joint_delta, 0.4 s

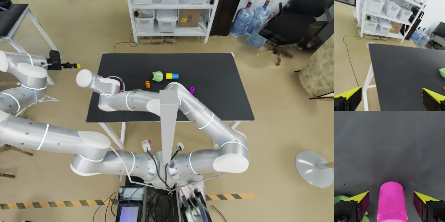R joints 60 -101 -9 57 -38 15 -57, 521 305 29, 33 -31 -89, 69 73 0, 65. L joints 45 1 -16 111 -16 53 65, 618 595 216, 57 -49 -66, -32 -87 37, 85. Camera -182 -13 1023, 49 -2 -87, -1 -100 1

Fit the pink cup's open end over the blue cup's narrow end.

R499499499501500502502497
